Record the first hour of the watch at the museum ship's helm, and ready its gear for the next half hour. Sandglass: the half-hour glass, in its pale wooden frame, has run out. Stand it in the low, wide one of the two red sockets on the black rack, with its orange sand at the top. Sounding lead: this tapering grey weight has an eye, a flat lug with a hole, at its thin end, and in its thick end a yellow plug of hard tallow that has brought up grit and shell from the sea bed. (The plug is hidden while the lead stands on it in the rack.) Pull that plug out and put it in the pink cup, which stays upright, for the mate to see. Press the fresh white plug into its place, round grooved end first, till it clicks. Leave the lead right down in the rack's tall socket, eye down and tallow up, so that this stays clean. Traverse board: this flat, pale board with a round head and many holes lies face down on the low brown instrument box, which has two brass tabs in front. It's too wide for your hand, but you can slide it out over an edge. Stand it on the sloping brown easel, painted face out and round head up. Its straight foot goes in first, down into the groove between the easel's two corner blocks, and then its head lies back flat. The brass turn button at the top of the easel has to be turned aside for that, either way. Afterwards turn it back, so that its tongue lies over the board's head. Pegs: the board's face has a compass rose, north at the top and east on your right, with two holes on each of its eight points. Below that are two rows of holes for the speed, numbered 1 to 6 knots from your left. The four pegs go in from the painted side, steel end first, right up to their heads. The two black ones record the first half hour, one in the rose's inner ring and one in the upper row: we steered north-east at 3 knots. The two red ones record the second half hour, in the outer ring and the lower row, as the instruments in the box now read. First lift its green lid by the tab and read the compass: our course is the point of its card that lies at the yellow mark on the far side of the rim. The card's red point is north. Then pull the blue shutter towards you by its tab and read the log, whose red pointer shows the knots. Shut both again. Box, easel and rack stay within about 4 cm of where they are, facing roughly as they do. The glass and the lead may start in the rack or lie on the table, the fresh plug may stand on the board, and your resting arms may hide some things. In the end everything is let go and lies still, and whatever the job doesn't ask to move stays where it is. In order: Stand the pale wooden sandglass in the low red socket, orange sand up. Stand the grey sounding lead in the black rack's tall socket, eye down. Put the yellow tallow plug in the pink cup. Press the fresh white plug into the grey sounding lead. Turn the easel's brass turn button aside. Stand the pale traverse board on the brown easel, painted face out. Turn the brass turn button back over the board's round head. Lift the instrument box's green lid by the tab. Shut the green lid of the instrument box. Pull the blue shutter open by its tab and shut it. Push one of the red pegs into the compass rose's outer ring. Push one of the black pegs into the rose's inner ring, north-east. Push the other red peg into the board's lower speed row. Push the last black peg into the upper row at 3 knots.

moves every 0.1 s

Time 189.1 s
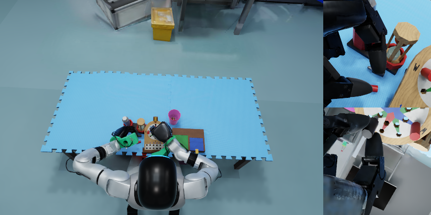C559 R504742355505577563414471542011e560725303 L472754350568573495488505401018e427702301

R498501504 L499515493497498505500
R497501503 L499514493498498504500
R496500503 L499514493498498504500
R496501502 L499513493498498504500
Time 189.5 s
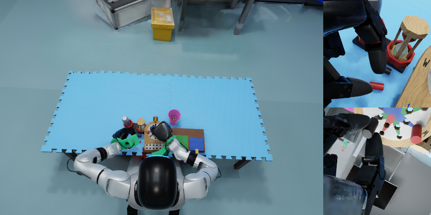C559 R504743356505577564414471542011e560725303 L471758349564577497491503400018e428703302

R497501502 L499513493498499504500
R497500501 L500510494498500502500
R497499500 L501507494
R496498500 L500505496
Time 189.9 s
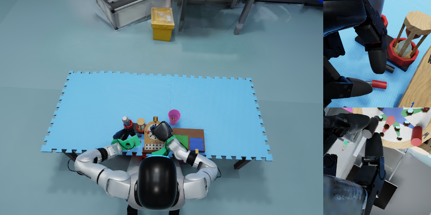C559 R504743357505576564414471542011e559725303 L471759349563578497493503400018e428704302

R496497500 L501505495
R498498500 L501505495
L501505495
L501503497
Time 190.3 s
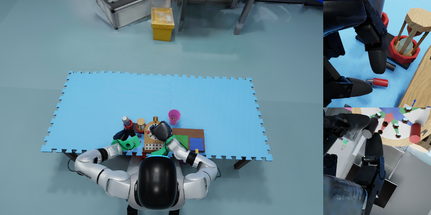C559 R504743357504576565414470541011e559725303 L471760348563578497492502400018e428704302

L501502498
hold
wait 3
R499501501
R499502501
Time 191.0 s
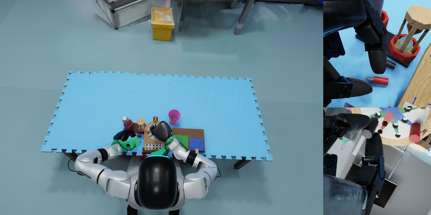C559 R504743357504576565414470541010e559725303 L471761347562578496492501400018e428704302

R500503503
R501504503
R501504503500501499493
R501504503
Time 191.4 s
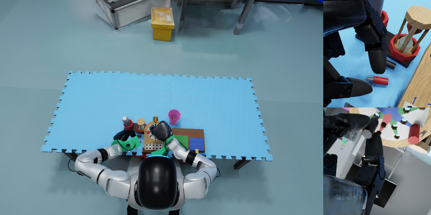C559 R503744358504576565414470541010e559725304 L471761347562578496492501400018e428704302

R501505504
R501506506
R501507506
R501508506
